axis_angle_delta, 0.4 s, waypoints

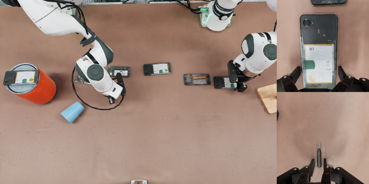R 520 -146 13, -1 5 -100, 96 28 0, 25. L 436 576 3, 0 0 -100, -100 2 0, 89. Camera 856 27 1047, -33 -2 -94, 0 100 -2

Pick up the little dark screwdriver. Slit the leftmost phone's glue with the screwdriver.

right position: 0.0 0.0 -0.6; rotation: -0.16 0.24 -0.96 0.5; gripper: 2.5
left position: -0.1 0.0 0.1; rotation: -0.12 -0.40 0.91 0.1
